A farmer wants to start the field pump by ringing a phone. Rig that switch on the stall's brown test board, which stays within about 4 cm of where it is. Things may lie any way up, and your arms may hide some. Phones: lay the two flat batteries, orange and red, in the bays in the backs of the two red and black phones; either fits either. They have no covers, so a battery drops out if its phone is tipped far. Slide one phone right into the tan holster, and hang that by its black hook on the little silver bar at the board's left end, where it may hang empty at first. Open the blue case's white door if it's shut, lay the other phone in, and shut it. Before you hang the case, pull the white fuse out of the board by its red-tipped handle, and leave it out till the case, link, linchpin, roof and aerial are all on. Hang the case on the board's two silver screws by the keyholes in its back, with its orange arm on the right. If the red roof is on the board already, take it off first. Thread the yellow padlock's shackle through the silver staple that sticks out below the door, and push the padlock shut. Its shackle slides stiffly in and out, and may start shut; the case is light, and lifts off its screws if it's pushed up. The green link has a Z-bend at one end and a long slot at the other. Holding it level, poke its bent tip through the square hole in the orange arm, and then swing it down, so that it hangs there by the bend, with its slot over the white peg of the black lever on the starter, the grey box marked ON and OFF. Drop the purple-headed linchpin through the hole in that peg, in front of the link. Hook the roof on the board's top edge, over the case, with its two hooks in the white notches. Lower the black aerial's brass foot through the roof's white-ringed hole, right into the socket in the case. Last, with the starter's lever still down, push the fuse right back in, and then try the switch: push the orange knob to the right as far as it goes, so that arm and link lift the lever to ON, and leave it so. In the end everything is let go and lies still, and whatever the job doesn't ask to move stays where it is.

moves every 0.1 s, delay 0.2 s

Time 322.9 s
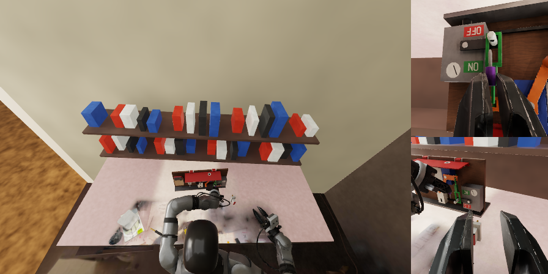C545 R573713328450504586587501550024e584698244 L525732365513564575401502516009e475687319

L498506505499500502492
L498506505
L498506505
L498506504
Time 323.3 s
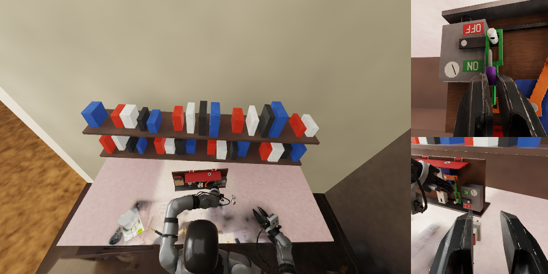C545 R573713328450504586587501550024e584698244 L525733367513564576401501517009e476688319

L498506503499500501492
L498506502
L498506500
L498506500
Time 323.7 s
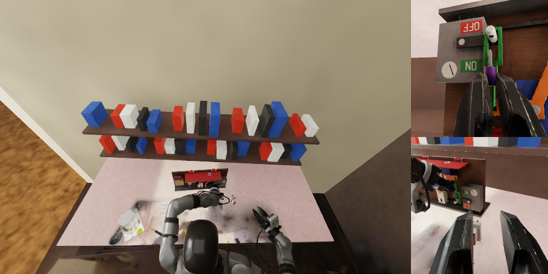C545 R573713328450504586587501550024e584698244 L525733368513564576401500517009e476688319

L498505500
L498505500
L499503500
L499503499
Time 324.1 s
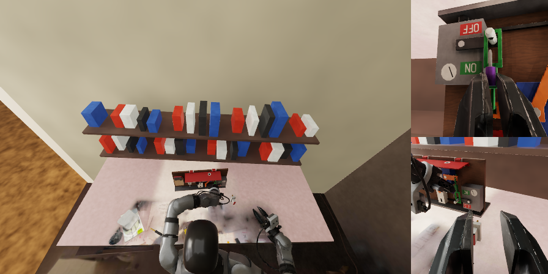C545 R573713328450504586587501550024e584698244 L525734369513564576401500517009e476688319

hold
hold
hold
hold
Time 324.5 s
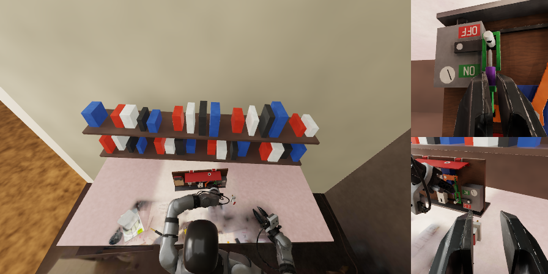C545 R573713328450504586587501550024e584698244 L524734368512565575401500517009e476688319

L501501501
L501501503501500499492
L500502504
L500501505502499499492
L500501505
L501502504
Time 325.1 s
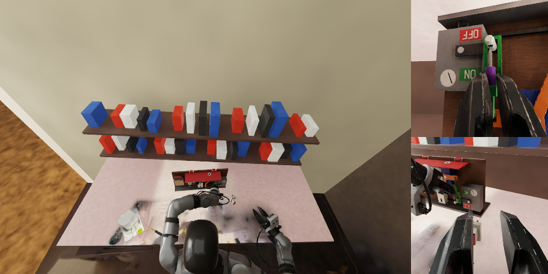C545 R573713328450504586587501550024e584698244 L525735369513565575401501517009e477689319

L500501503
L500499502
L500499502
L500499502
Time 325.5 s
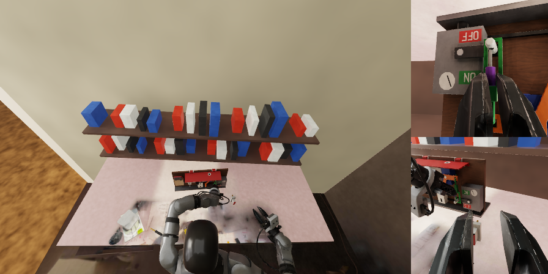C545 R573713328450504586587501550024e584698244 L525736369513564575401501516009e477690319

L500499502
hold
hold
hold
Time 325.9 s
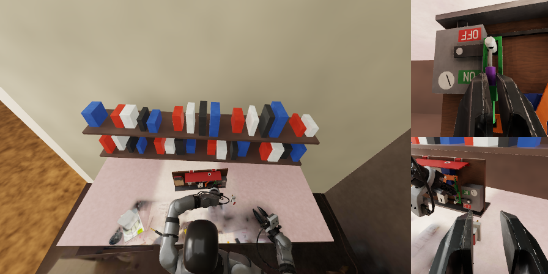C545 R573713328450504586587501550024e584698244 L525736370513564576401501516009e477690319

hold
L499500500
L499501500
L499503499
L499505499
L500504499
L500503500
L501504500
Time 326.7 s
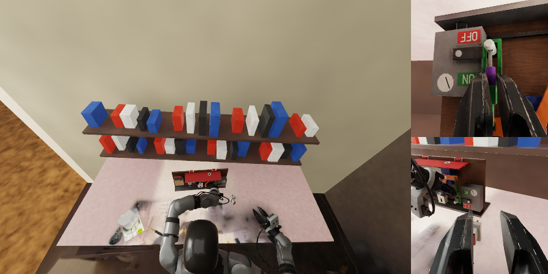C545 R573713328450504586587501550024e584698244 L524737370512564576401501516009e477691319

L500504500
hold
hold
hold
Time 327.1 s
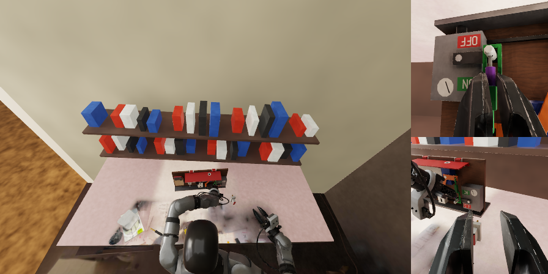C545 R573713328450504586587501550024e584698244 L525738370513564576401501516009e477692319

hold
L500501500
L500503500
L500503500
L500504500
L500504500
L500503500
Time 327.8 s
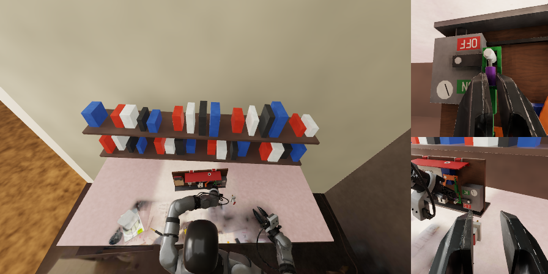C545 R573713328450504586587501550024e584698244 L524739370513564576401501516009e477692319

hold
hold
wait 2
L500501500500500500514
L500501500500500500512
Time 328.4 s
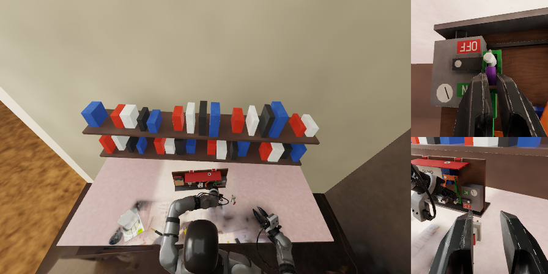C545 R573713328450504586587501550024e584698244 L525740370513564576401501516009e477693319

L500500500500500500508
hold
hold
hold
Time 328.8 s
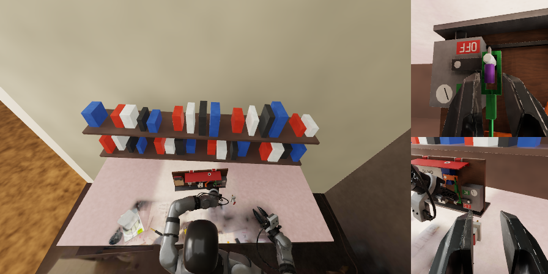C545 R573713328450504586587501550024e584698244 L524740370513564576401501516019e477693319

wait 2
L501499496
L502498492
L502498490
L502496492
L502495493
L502495493
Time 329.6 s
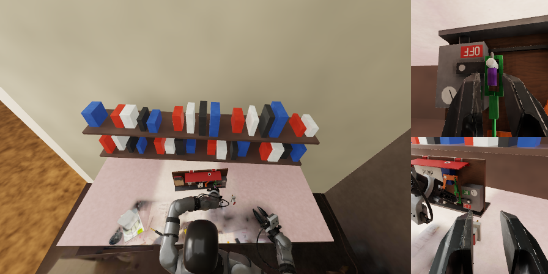C545 R573713328450504586587501550024e584698244 L525741367513564576401501517019e477693319

L501496494
L501496495
L501496496
L502495495
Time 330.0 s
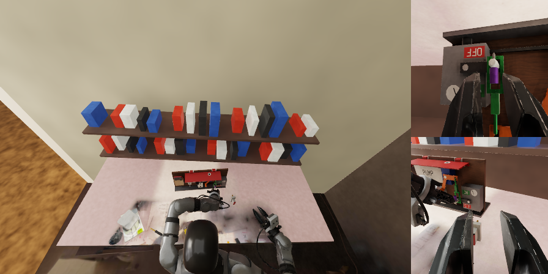C545 R573713328450504586587501550024e584698244 L525740365513564576401501516019e477692319

L502495495
L501496496
L501496496
L501496496
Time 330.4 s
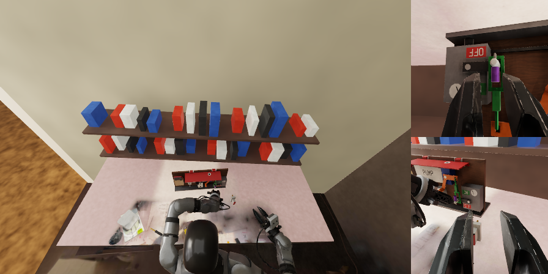C545 R573713328450504586587501550024e584698244 L525740363513564576401500517019e476692319

L501496495
L501496496
L501496496
L502496495
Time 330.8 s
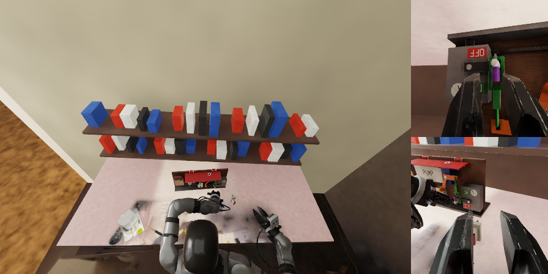C545 R573713328450504586587501550024e584698244 L525739361513564576401500516019e476692319

L502496496
L501497498
L501497499
L501497500
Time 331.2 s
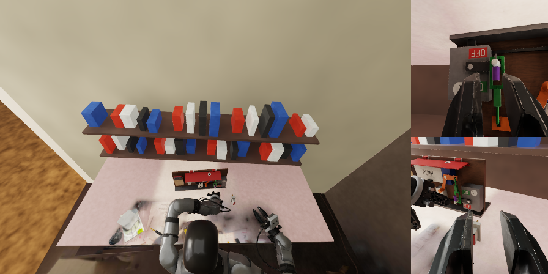C545 R573713328450504586587501550024e584698244 L526739360513564576401500516019e476691319

L501497500
L501497500
L500498500
hold
hold
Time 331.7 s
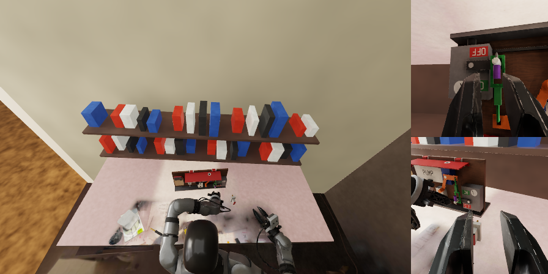C545 R573713328450504586587501550024e584698244 L526739360513564576401501516019e476691319

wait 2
L496499495498496495508
L492499491496492490508
L493500490495492489505
L494502488494493488500
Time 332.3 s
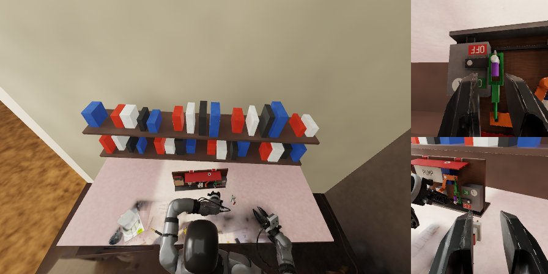C545 R573713328450504586587501550024e584698244 L524737359513564576401506512026e474692319

L492502486494492487500
L493502487494493489500
L495501487494493488500
L494501486493492487500
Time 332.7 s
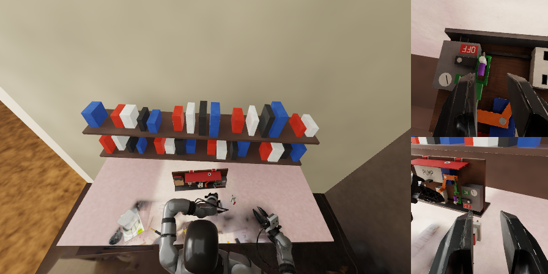C545 R573713328450504586587501550024e584698244 L521737356514567573402520501027e469693319

L494502487494493489500
L496501486493494488500
L495501485492493487500
L496501487492494489500
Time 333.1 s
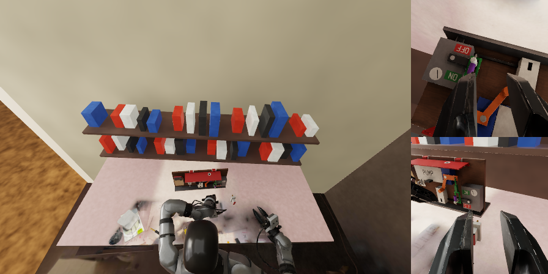C545 R573713328450504586587501550024e584698244 L518737353516569571405531491027e466695319

L497501485492495489500
L496501484490494487500
L497502486492495489500
L498501485491496488500
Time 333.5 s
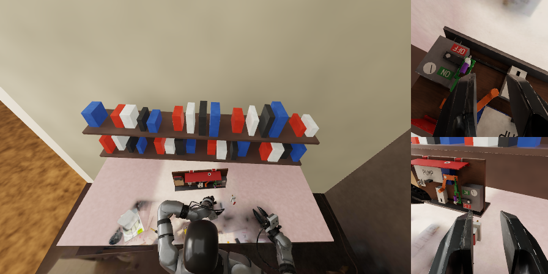C545 R573713328450504586587501550024e584698244 L516736349520573566412543480027e462697319

L497501484490495487500
L498501486491496489500
L500501485491497488500
L498501484489497486500
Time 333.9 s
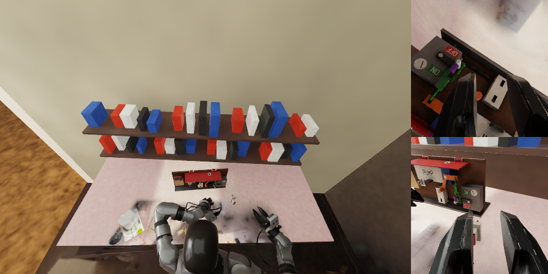C545 R573713328450504586587501550024e584698244 L514736345526576559420551469027e457700317

L498502487491497489500
L500500486491498488500
L499501484489497486500
L499501486491498489500
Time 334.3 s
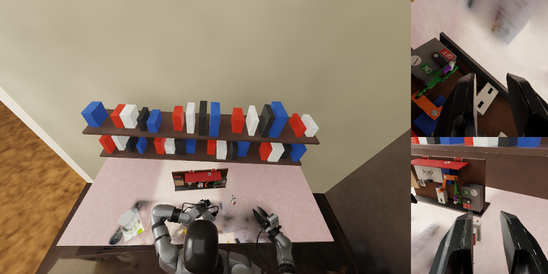C545 R573713328450504586587501550024e584698244 L512736341534578552430558458027e452703315

L499500487492498489500
L496501486490497487500
L496502488491497489500
L497500488492498489500
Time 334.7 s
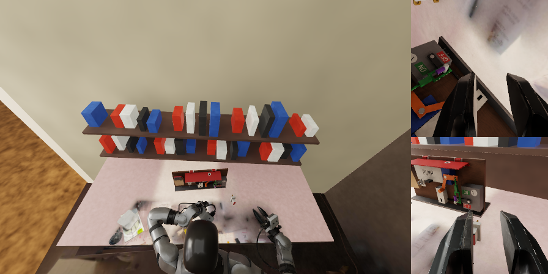C545 R573713328450504586587501550024e584698244 L510737337542579544442561446027e447707311

L496502487491498488500
L495503487491498489500
L496501488493498490500
L493502489493497490500
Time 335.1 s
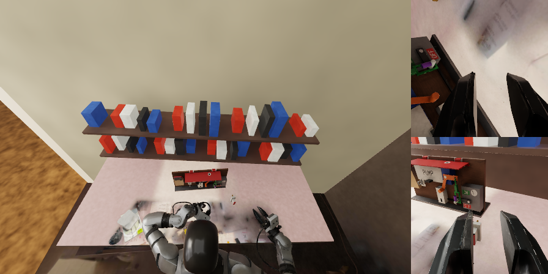C545 R573713328450504586587501550024e584698244 L506738334549578538453561436027e441710306

L490504489492496490500
L494502491494498492500
L495501491495499493500e492509484
L492503491495498494500e492509482
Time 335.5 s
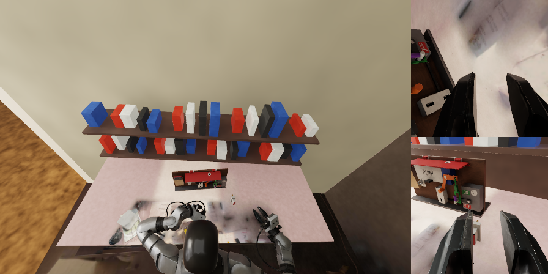C545 R573713328450504586587501550024e584698244 L502739332554576535463560428027e436713300

L489505490494497494500
L489504491495497494500
L493502492496498494500
L493502492496498496500
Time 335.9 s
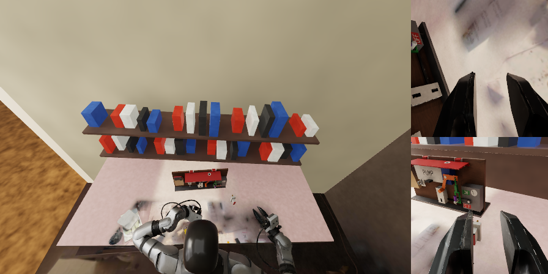C545 R573713328450504586587501550024e584698244 L498740331557575534470557423027e433715294

L491504491496497497500
L488506490496497498500
L489505490496497498500
L489504490496497498500
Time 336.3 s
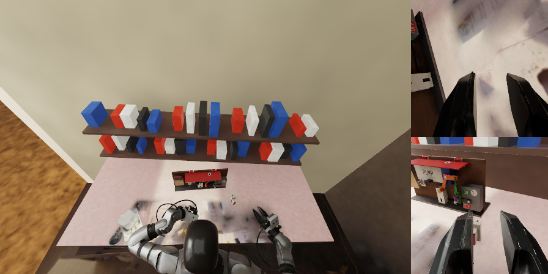C545 R573713328450504586587501550024e584698244 L494741330557575534477555420027e430714288

L489505490496497497500
L491504491496498498500
L492503492497498498500
L490504492497497499500
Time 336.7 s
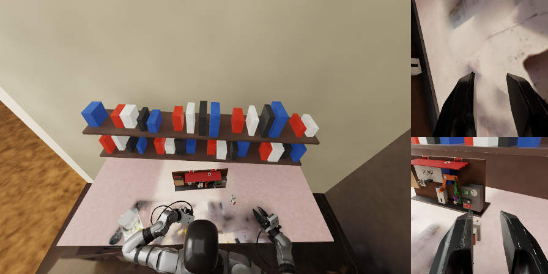C545 R573713328450504586587501550024e584698244 L488743327556575534482551416027e427712281

L488506490496497500500
L488504491496497500500
L487505491496497500500
L487505492496497499500e497488485
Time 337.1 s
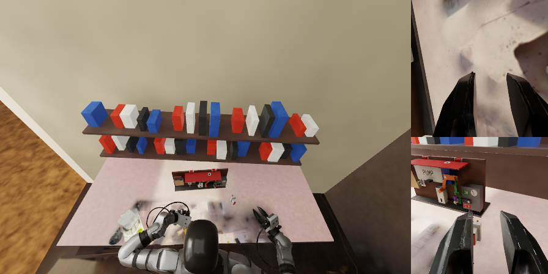C545 R573713328450504586587501550024e584698244 L484744326554577534485549414027e426710277

L487504492497497499500e498489485
L491503493497497499500
L491501493498498500500
L490502491497498502500
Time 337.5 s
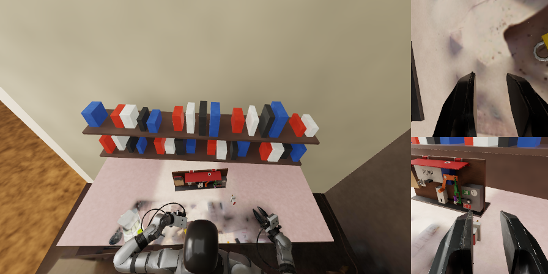C545 R573713328450504586587501550024e584698244 L478746324551579534489545412027e425707272

L488504488496499503500
L487502489496499504500
L488503488496499504500
L487503488496499504500
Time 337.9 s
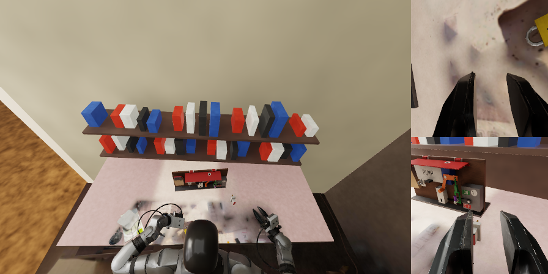C545 R573713328450504586587501550024e584698244 L472746322547582534491542410027e424706268

L488503488496499504500
L492503491497500502500
L492503490497500503500
L490504488496500504500e501494491
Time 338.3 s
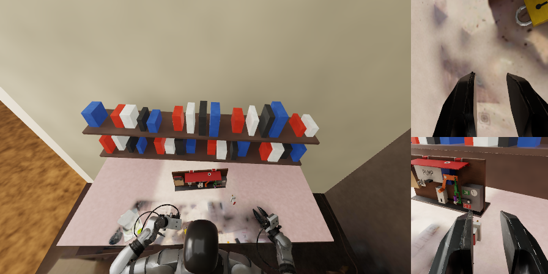C545 R573713328450504586587501550024e584698244 L467746320541585533491540409027e425706264

L487505487495499505500e501493490
L488503487495500505500
L488503488496499504500
L487504487495499504500
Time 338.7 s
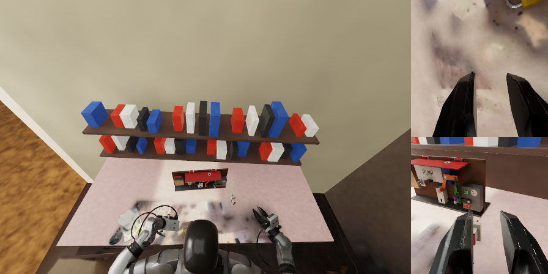C545 R573713328450504586587501550024e584698244 L463747318536588531490537408027e425705262

L488504487495499505500
L487503487494501507500
L488503486494502507500
L489503486493503507500
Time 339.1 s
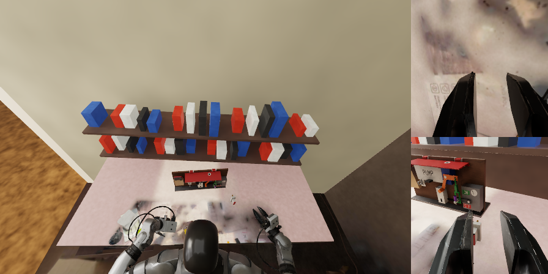C545 R573713328450504586587501550024e584698244 L458747315529591529489533406027e425705259

L489502486493503507500
L493503489494503505500
L494502489494504506500
L494502488493505507500
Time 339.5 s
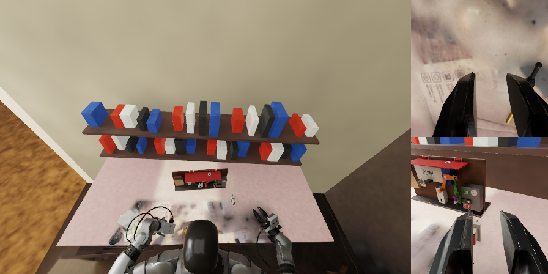C545 R573713328450504586587501550024e584698244 L454746313521595525483528406027e425703258

L493501488492506508500
L494502489493506507500e499485503
L495502489493505507500e499484503
L496501490494504506500
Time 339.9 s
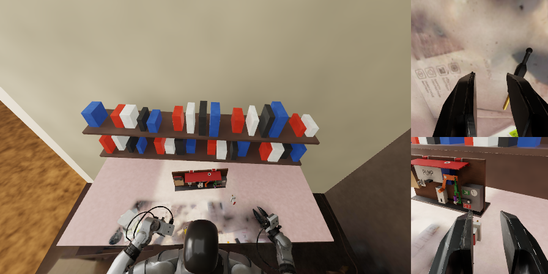C545 R573713328450504586587501550024e584698244 L451746311513597518474521406027e425701259

L497500492495504504500
L497502490494504504500
L497503490494504504500
L496503490494503504500
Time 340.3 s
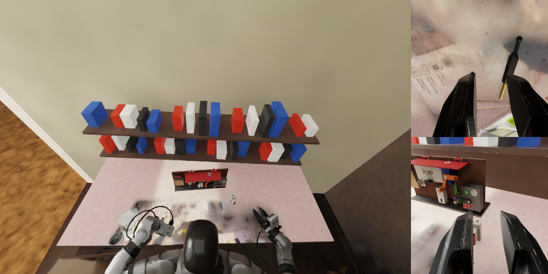C545 R573713328450504586587501550024e584698244 L449745310507599515470517406027e425698260

L497503491494502503500e500489501
L498503491495502503500e500488502
L499502493496503503500
L499500494496503503500
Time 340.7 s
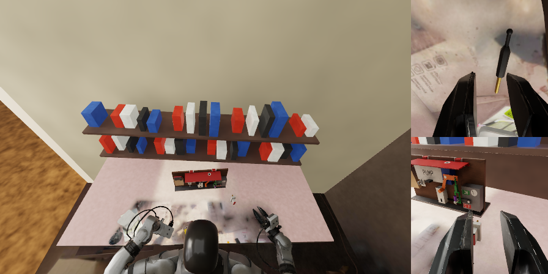C545 R573713328450504586587501550024e584698244 L447745308500599511465510407027e425696261

L498501492494503503500
L497502490494503504500
L496503490494503504500
L496503490494503504500
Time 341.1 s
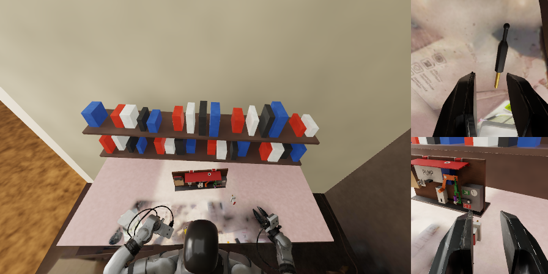C545 R573713328450504586587501550024e584698244 L447744308497599510462509408027e425694262

L498503490494503503500e501491501
L499504491495501502500e501491500
L501503494497501500500
L502502497
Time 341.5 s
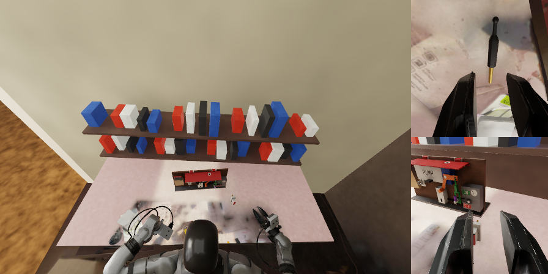C545 R573713328450504586587501550024e584698244 L445744306491599506459501409027e425692263

L501504494497500498500
L501504493497499498500
L501503495
L501502497
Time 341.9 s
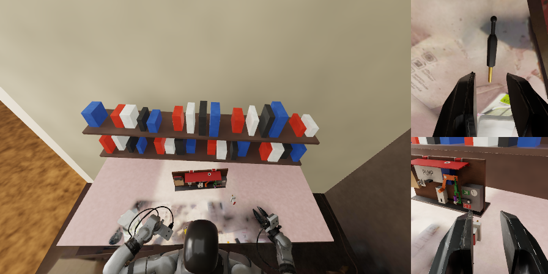C545 R573713328450504586587501550024e584698244 L445744306491599506458502409027e425692263

L501502498
L500501498
hold
hold
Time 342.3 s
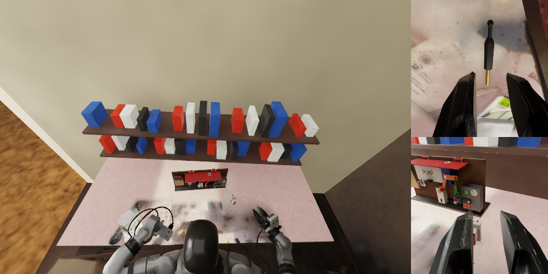C545 R573713328450504586587501550024e584698244 L445744305492600505458501409027e425691263

hold
L500506500
L499511500
L499513501
L498512502501499502500
L498511502
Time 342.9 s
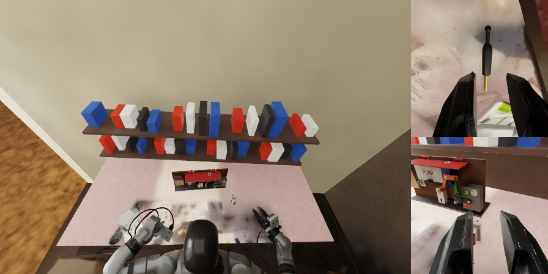C545 R573713328450504586587501550024e584698244 L446747305494600504458501409027e425691263

L498510502
L499509502
L499508502
L498507502
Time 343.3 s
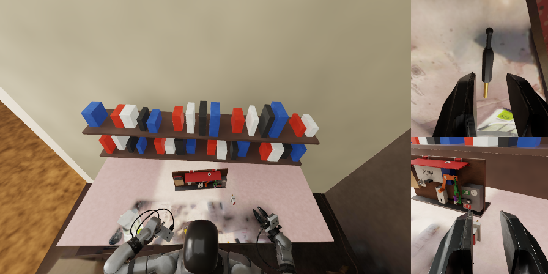C545 R573713328450504586587501550024e584698244 L445750305492600504459500409027e425691265

L498505502
L498505502
L498505502
L498505502
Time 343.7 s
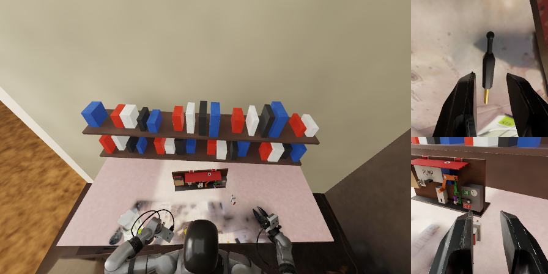C545 R573713328450504586587501550024e584698244 L445753305492600504459500409027e425690266

L499505502
L499505501
L499505501
L498504502
